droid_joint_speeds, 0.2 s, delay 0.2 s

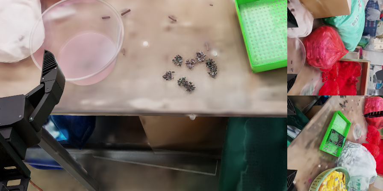R joints 36 -33 -70 -153 -26 71 66, 292 -412 235, 69 32 -64, 48 -88 7, 94. L joints 1 2 8 -155 18 80 6, 479 229 212, 94 -6 -33, -4 -100 9, 84. Camera 145 -19 860, 36 11 -93, -10 -98 -15

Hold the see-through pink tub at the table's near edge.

[-0.72, -1.10, 1.16, 0.14, -0.31, 0.29, -0.53, 0.00, -0.07, 0.00, 0.05, 0.49, 1.10, -0.24, 1.29, 0.32]
